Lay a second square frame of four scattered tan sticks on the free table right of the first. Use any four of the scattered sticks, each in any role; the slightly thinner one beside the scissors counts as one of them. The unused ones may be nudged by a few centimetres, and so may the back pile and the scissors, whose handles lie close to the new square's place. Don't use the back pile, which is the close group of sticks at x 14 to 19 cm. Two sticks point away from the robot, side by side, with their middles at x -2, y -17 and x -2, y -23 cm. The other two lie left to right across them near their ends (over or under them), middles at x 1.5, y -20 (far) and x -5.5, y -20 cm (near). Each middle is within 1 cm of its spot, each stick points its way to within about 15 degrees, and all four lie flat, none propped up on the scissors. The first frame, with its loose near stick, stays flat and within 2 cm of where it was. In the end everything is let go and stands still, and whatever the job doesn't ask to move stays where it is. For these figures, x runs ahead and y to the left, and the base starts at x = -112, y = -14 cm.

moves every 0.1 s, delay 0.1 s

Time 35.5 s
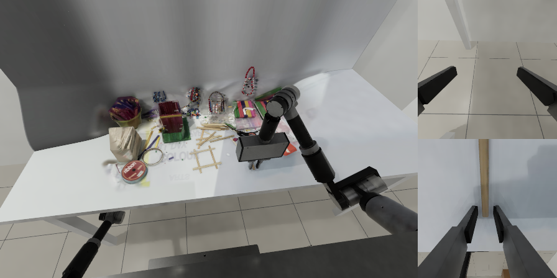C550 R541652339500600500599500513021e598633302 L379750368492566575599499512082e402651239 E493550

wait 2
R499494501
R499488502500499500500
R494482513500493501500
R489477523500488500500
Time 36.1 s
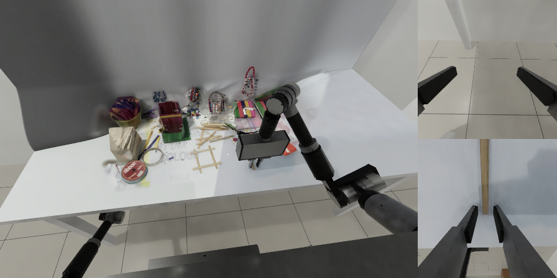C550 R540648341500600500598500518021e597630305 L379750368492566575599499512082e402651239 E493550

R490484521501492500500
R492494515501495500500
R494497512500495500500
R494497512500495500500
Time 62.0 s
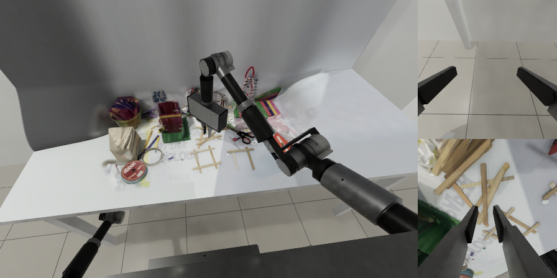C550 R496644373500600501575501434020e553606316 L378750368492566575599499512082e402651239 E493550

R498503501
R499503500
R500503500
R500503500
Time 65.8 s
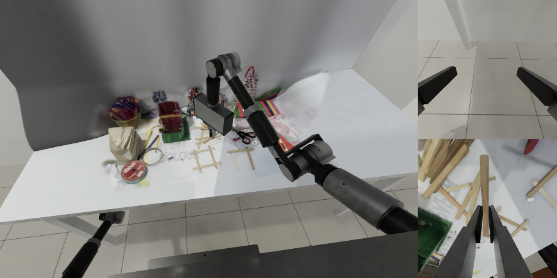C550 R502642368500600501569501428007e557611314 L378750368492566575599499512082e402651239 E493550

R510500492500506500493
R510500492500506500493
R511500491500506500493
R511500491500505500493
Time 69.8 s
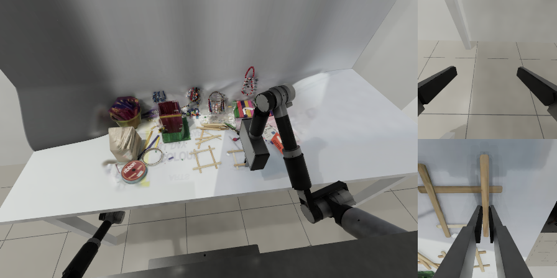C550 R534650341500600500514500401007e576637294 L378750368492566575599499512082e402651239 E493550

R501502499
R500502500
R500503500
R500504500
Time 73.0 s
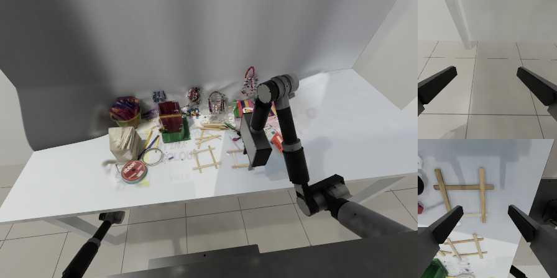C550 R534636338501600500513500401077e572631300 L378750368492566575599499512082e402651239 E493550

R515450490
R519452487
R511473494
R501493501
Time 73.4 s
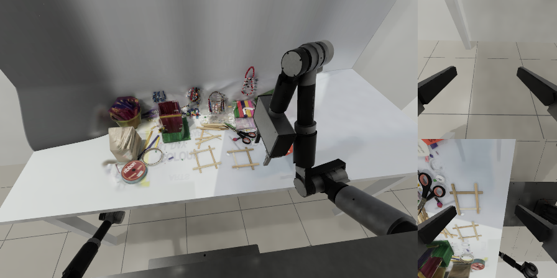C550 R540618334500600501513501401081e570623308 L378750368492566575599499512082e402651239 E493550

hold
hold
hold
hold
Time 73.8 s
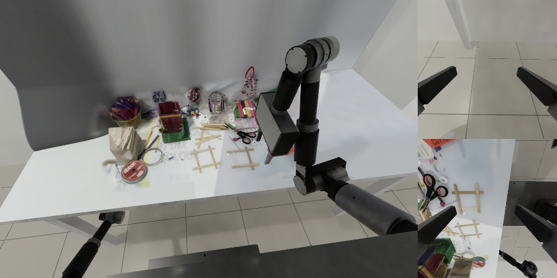C550 R540618334500600501513501401081e570623309 L378750368492566575599499512082e402651239 E493550

hold
hold
hold
hold
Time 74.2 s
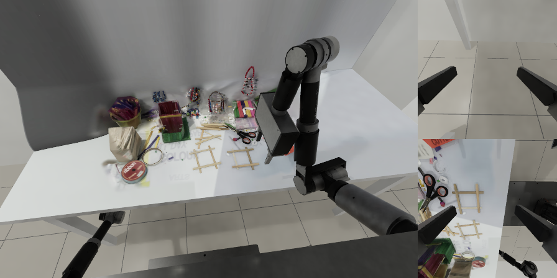C550 R540618334500600501513501401081e570623309 L378750368492566575599499512082e402651239 E493550

hold
hold
hold
hold
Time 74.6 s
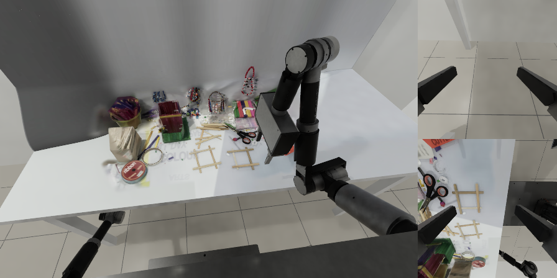C550 R540618334500600501513501401081e570623309 L378750368492566575599499512082e402651239 E493550

done
